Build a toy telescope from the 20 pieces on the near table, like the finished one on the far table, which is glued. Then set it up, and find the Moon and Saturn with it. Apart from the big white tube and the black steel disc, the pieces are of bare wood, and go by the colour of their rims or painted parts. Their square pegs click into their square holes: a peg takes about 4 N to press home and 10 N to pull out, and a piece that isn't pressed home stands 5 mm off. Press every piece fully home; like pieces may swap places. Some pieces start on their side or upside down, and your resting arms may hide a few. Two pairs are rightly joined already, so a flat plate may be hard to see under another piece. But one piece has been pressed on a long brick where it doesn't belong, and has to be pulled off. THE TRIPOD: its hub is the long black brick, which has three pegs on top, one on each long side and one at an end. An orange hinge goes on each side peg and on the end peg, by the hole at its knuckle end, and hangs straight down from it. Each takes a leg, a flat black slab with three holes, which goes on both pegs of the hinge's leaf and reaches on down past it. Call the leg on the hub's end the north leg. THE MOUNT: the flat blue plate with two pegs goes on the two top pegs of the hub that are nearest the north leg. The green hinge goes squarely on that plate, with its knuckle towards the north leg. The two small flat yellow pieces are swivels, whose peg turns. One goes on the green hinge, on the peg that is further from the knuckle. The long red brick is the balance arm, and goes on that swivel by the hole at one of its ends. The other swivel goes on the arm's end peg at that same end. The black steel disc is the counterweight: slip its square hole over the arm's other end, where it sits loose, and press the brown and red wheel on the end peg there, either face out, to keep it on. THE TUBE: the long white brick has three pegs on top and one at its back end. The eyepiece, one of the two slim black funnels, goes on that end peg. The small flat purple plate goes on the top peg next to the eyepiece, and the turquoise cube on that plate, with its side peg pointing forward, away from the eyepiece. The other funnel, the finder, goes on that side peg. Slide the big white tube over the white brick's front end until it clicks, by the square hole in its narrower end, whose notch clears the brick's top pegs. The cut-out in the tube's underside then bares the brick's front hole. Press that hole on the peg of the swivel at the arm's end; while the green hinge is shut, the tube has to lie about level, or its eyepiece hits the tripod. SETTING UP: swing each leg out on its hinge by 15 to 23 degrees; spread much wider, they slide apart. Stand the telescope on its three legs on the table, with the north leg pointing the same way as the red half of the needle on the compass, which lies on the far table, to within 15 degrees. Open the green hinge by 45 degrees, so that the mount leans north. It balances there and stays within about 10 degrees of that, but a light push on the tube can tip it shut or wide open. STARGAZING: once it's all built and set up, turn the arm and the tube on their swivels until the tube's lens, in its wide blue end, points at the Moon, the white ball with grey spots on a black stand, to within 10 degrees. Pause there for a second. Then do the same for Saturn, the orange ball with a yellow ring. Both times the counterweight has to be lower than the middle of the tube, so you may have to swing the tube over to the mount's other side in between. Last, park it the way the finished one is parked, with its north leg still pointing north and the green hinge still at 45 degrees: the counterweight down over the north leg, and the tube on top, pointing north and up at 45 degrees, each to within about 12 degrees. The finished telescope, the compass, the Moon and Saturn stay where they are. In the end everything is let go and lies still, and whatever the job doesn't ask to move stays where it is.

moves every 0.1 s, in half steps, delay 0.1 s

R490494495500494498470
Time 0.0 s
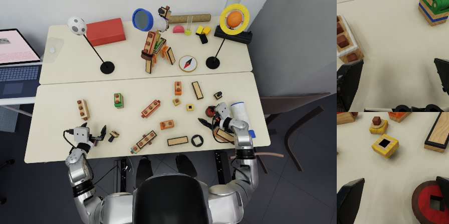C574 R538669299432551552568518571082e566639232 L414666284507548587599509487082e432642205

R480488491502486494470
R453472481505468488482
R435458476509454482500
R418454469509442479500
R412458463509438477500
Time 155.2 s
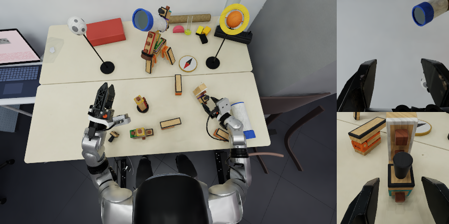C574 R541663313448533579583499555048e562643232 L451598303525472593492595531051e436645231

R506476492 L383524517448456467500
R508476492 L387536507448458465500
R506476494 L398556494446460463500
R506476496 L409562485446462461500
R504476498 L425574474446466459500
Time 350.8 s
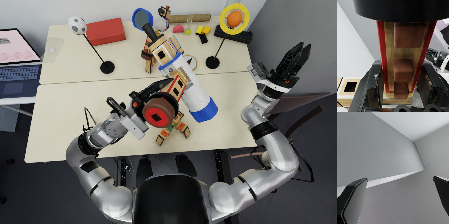C574 R578572315520425562422449464076e571603248 L501567285580451535559554440031e431614252

hold
hold
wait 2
R516500501497502510500 L499510490508504506490
R532500500497506520500 L497520482515510511490
R546502503494508528500 L493526476521514515490
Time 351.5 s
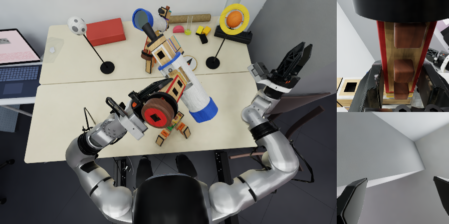C574 R579572315522425562422448465076e571603248 L501568285581451533558555440031e431614251

R550504503494510530500 L494526474523514515490
R550508501494510532500 L494524474523514515490
R550514499494508532500 L494526474523514515490
R548516499494508532500 L493526476521514513490
R544516499494508532500 L493528476521512515490
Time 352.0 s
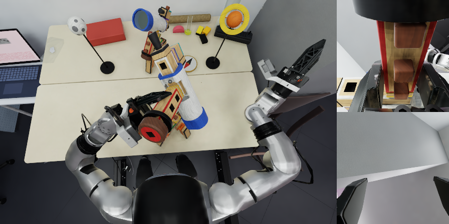C574 R589572315541433562433432471076e571601248 L500573279589457516545570444031e429617249

R542520500492506532500 L494528474521514515490
R542520496494506532500 L494530474521514515490
R542520496494506532500 L493530476521514513490
R538522500494506532500 L495530476519514513490
R536524498494506532500 L493530478519514515490
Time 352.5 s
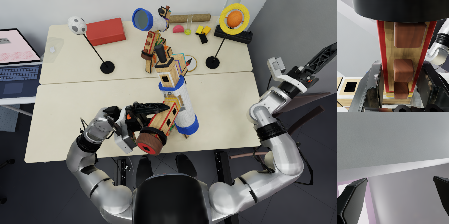C574 R597576314558447562448417478076e571600247 L498579273594465500531583453031e429619248

R534528496494504532500 L493530478519514515490
R532532498494504534500 L493530478519514515490
R530530498494502534500 L495530476517514515490
R528534498494502534500 L495530482517512515490
R526536498494502534500 L497530488517512517490
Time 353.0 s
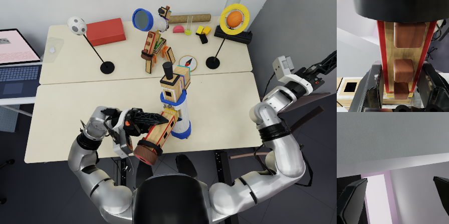C574 R604581313570464562468407483076e571599246 L497584268596477484516592464031e429620248

R524538497494502536500 L498530492517510517490
R526538498494502536500 L500530494515510519490
R522538497496500536500 L502532500515508521490
R516540497496500536500 L504528508513506523490
R512540497496498536500 L503528514513504523490
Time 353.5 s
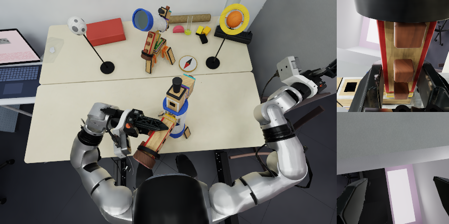C574 R609588312578485561492401486076e572599245 L496590266596494474501598479031e431619251

R512544499494498536500 L505528516513504523490
R508542498494498534500 L505528516513504523490
R504544500494496534500 L505528514513502523490
R502540498496496532500 L503528514513502523490
R502540498496496532500 L505526514513502523490
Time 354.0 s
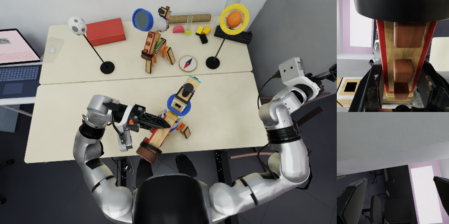C574 R611596311578506562517402489076e572598244 L497595268595513472484598493031e434616255

R500532502495496522500 L503518510507502516490
R498528502495496520500 L503518510505502516490
R496526502497496520500 L504518508505502514490
R496526500497496520500 L504516508505502514490e502472504
R494526500497496520500 L504516508505502514490e498468502
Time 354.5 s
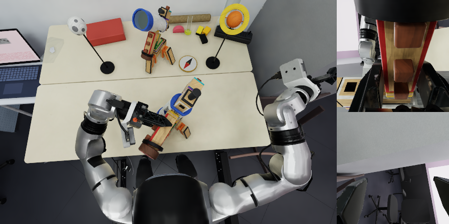C574 R611601311574519564533406491076e572597243 L498598270592528472472596503031e437613257

R494528500497496518500 L502516508503502514490
R494528502497496520500 L504512504501504510490
R496524502497496516500 L502510504501502510490
R498516502497498510500 L502504502
R498508500 Le498488498
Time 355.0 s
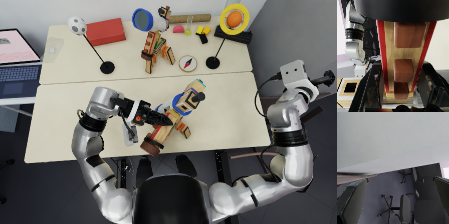C574 R610604311570529565544410492076e573597243 L498601272588538473463592510031e438608258

R498510500 Le496490498
R498508500 L502498498494500498490
R500508500 L502498498494500498490
R500506500
R500504502
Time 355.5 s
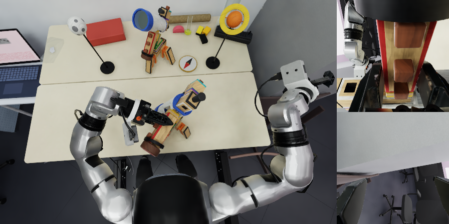C574 R610605311570530565545411493076e573597243 L498601272588538473463592510031e437607258

hold
hold
hold
hold
R494510500499496510500 L502506504506502508490
R490518499499494518500 L504514508513502515490
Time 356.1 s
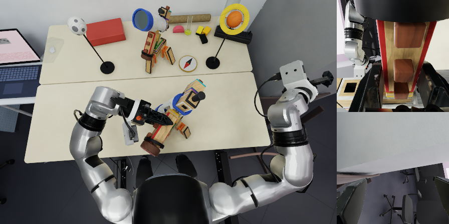C574 R610606311569531565546411493076e573597243 L498601272588539473462592509031e438606258

R484526499500492528500 L503520512517504521490
R482524501500492530500 L501526514519502523490e514470505
R480524501500490530500 L501528516521502525490e514466505
R478522501500490528500 L499530516519502525490
R478520501502490528500 L501530516517504525490
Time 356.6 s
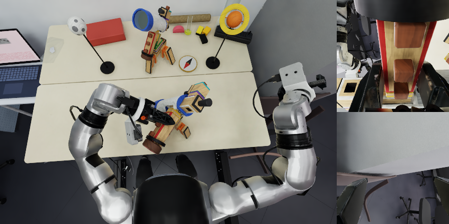C574 R606611311559543568561421497076e573597241 L499604274581554476451584522031e440601259

R476520503502490530500 L501528516519502525490
R474518502502488530500 L501526516521502525490e516470501
R474516500502488528500 L499528518521502525490e514466499
R472514500502488528500 L497530518519502525490
R470514500502488528500 L497532518519502525490
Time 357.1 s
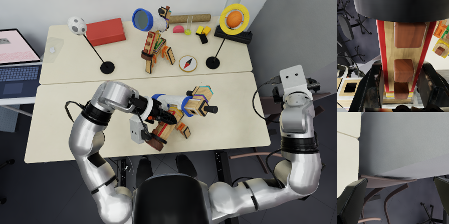C574 R602615311544554572576435503076e574596239 L500608276570569481439571534031e444596260

R468510500504486530500 L499530518519502525490
R466510498504486528500 L499526518521502525490
R464506500504486528500 L497526520521502525490e518474499
R462506502504486528500 L497526520522502527490e518470495
R460504502504484530500 L495530520520500527490
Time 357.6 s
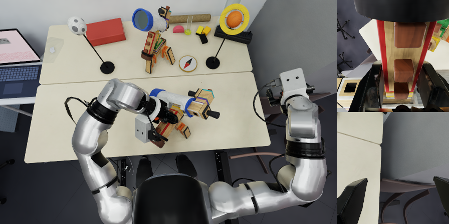C574 R595618310526560576586451509076e575595236 L501612278557581489430555545031e448593261

R462502498506482528500 L495534520518500527490
R462498496506482528500 L495530520521500525490
R460496496506482528500 L499526518521502525490
R454496497508480529500 L497524520523502525490e520478497
R458496494508482529500 L499520520523502525490e522474495
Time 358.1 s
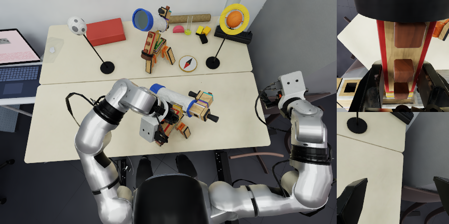C574 R588620309505561579593468519076e575594232 L502617280543590499424537553031e452590261

R458494494506480528500 L493528522522502527490
R456494493506480528500 L493532522520502527490
R462494492507482524500 L495528522519500525490
R467492488507484522500 L495524520519500521490
R465492490507482522500 L495522520519500519490
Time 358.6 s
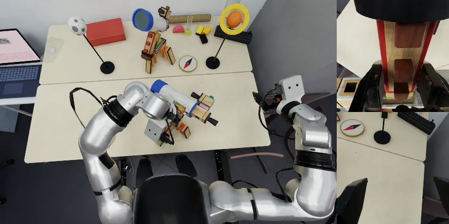C574 R580619307483556581594483531076e575592229 L503622282529595509422518560031e456587261

R467492488507482522500 L493520520519500519490e512492499
R471492488507484520500 L497524516515500517490e510494499
R477490491507488518500 L493528514513500515490
R480492493505490514500 L493528512511500511490
R484494493505492512500 L493524512510498509490
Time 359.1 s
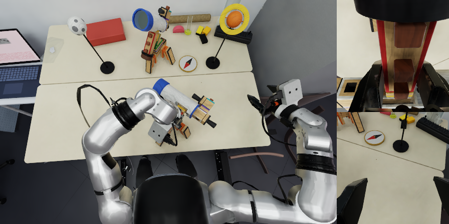C574 R574618305466550580591494542076e574590227 L503627283520597516422506563031e458587261

R488494493503494510500 L495514512510498507490
R492494496503496510500 L495514512508498504490
R494494498502498508500 L497514510508500504490
R496494498502498508500 L498516508508500504490
R498494498502500506500 L497510510508498504490
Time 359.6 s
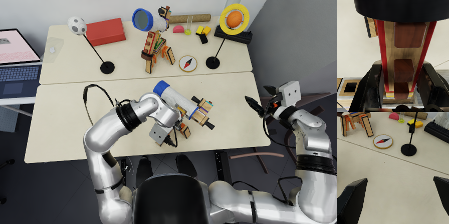C574 R571618304460547579589498546076e574590226 L503631283518597518423503564031e458588262

R500494498 L495504510506498502490
R502494498 L493500512506498502490
R502496500 L493500512506498502490
R502496500 L493500514506498504490
R502496500 L493500512506496504490
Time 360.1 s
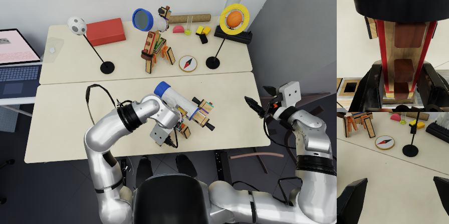C574 R571618304459546579588499547076e574590226 L504632283518597518423503564031e458589263

R502496500 L493500510504496502490
R502496500 L496500508
L498500504
hold
hold
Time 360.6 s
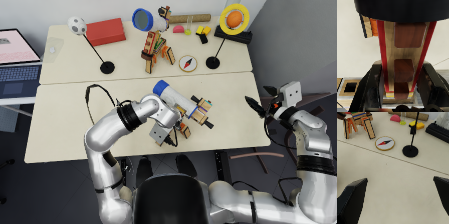C574 R571617304459545579589500546076e574590226 L503632284517597520422501563031e457589263

hold
L500504500502500502490
L498506500
L496508498
L494510496
L500508500
L506506502
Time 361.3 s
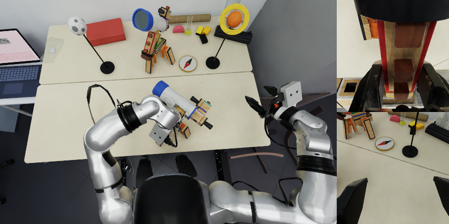C574 R571617304459545579589500546076e574590226 L503633284516597520422500563031e457590263

L502504504
L492504504
L494506502
L498506498
L502506496
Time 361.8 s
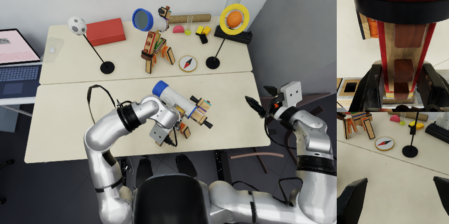C574 R571617304459545579589500546076e574590226 L503634284517596521422500563031e457590263

L500504496
L500504498
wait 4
L498508498
L498514498498502502490
L496518498
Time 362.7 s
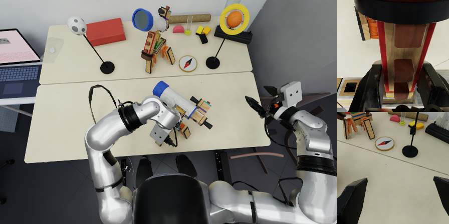C574 R571617304459545579589500546076e574590226 L503635284516596521422499563031e457591263

L496516500
L498512498
L498506498
L500502500
L500496500500502500490
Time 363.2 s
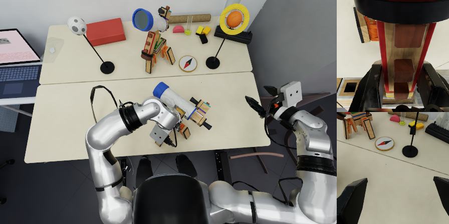C574 R571617304459545579589500546076e574590226 L503636284516597521423499563031e457592263

hold
hold
hold
hold
L500498502502500498517
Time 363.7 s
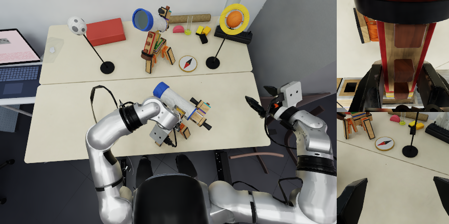C574 R571617304459545579589500546076e574590226 L503636284516597520423499564031e457592263

L500498502502498498517
L500500500500500500512
hold
hold
hold
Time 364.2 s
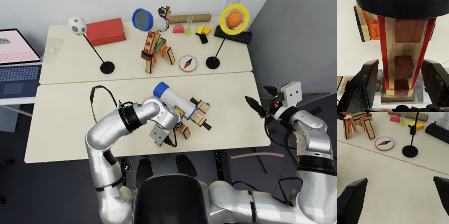C574 R571617304459545579589500546076e574590226 L503636284517596521423499564047e457591263

hold
L496488498
L494474496
L493440488496492496500
L489418483490486491500
L497434490483468483532
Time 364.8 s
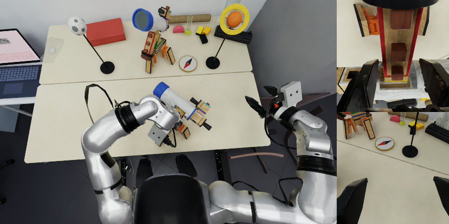C574 R571617304459545579589500546076e574590226 L502629284516596523422498562047e456588262

L504466500473454476532
L509486513471442474519
L509488521472438472500
L507488524471436474500
L504490528471436474500e494494494
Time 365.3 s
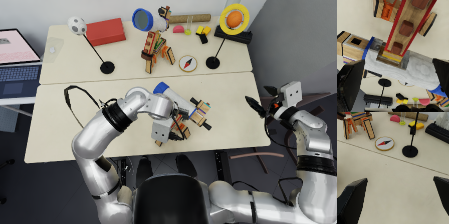C574 R571617304459545579589500546076e574590226 L502621285525596515407519530078e455583259

L500492530471436476500e494494496
L496494532471436476500
L492494532471436476500
L488494533471436476500
L484496533471436478500
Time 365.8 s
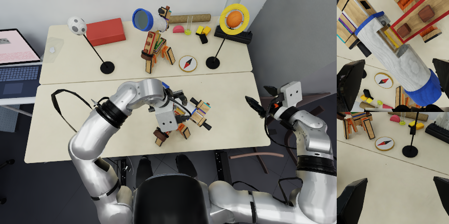C574 R571617304459545579589500546076e574590226 L501620292534593510409536481078e453583258

L482498533471436480500
L482500531473442482500
L482502527475448485500
L489510523479458487500
L495518520483466489500
